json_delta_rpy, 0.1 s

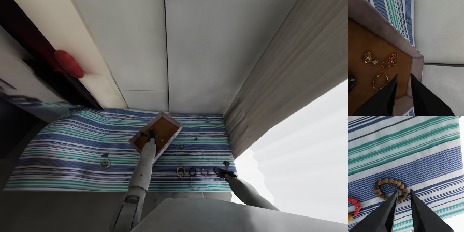R 292 -367 19, 27 -11 -96, -32 -95 1, 28. L 624 260 169, 80 16 -58, 60 -24 76, 29. Base. Camera 159 58 1052, 59 0 -81, 0 -100 0

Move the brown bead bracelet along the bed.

{"right": {"position": {"x": 0.9, "y": 1.1, "z": 1.8}, "rotation": {"roll": -0.2, "pitch": -0.1, "yaw": 0.0}}, "left": {"grip": 0.34}}
